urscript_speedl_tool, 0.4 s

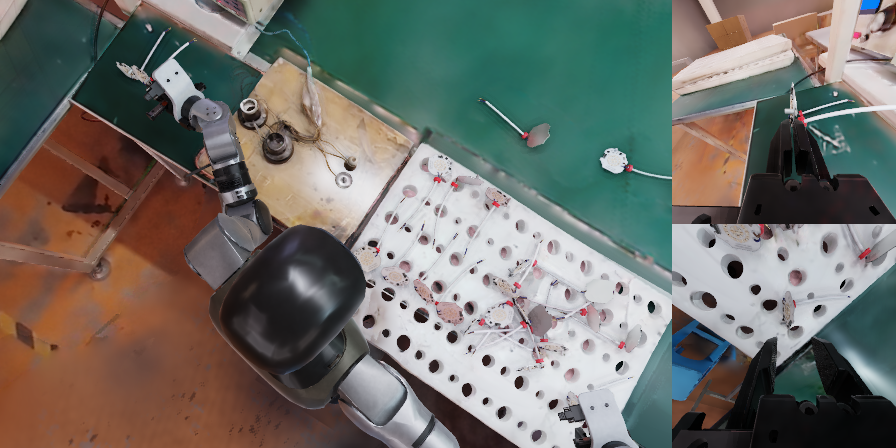R 410 877 -179, 18 97 17, 95 -22 24, 36. L -341 903 422, -79 31 53, 60 21 77, 2. Camera 987, 0 98 17, 100 0 0

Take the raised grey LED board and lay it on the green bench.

speedl(in_tool([0.010, 0.000, 0.062, -0.02, 0.04, 0.17]), a=5) # right
rq_move(143) # right
speedl(in_tool([-0.046, -0.028, 0.009, 0.18, -0.38, -0.08]), a=5) # left
rq_move(255) # left
